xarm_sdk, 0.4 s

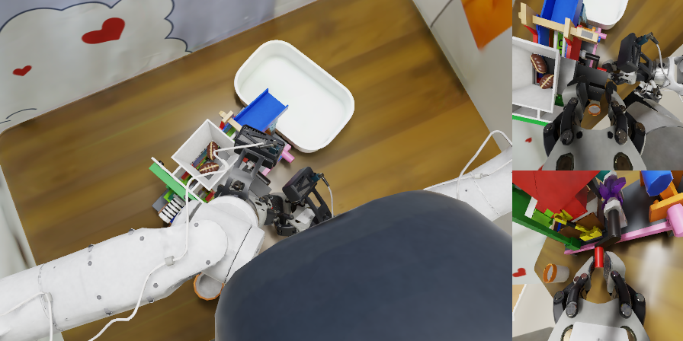R 293 -51 65, 69 59 -43, 35 -79 -51, 16. L 302 -26 226, 28 -33 -90, -76 -65 0, 31. Camera 179 25 1030, 20 -9 -98, -42 -91 0
right.set_servo_cartesian([293.3, -50.6, 65.3, -130.4, -48.4, -17.0])
right.set_gripper_position(113)
left.set_servo_cartesian([302.1, -26.3, 226.4, 180.0, -25.5, -49.4])
left.set_gripper_position(218)

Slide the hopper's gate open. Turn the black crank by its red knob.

right.set_servo_cartesian([293.2, -50.8, 65.4, -130.4, -48.3, -17.0])
right.set_gripper_position(0)
left.set_servo_cartesian([291.6, -30.4, 226.4, 179.9, -25.3, -49.6])
left.set_gripper_position(0)
